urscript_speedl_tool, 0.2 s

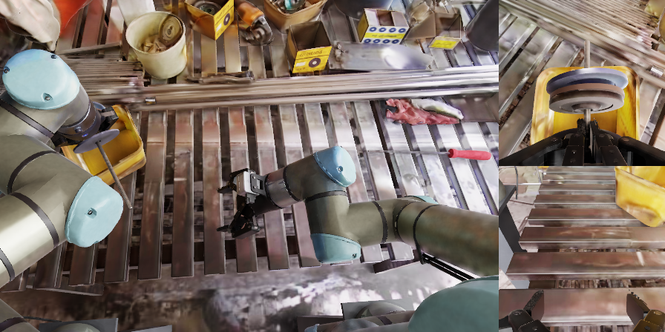R -44 714 217, -71 70 -5, -6 0 100, 88. L -322 610 355, -22 93 29, 83 2 55, 8. Camera 776, 3 91 42, 100 -3 0

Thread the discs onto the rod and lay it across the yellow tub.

speedl(in_tool([0.000, 0.000, 0.000, 0.00, 0.00, 0.00]), a=5) # right
rq_move(0) # right
speedl(in_tool([0.007, -0.001, 0.003, 0.00, 0.01, -0.05]), a=5) # left
rq_move(255) # left
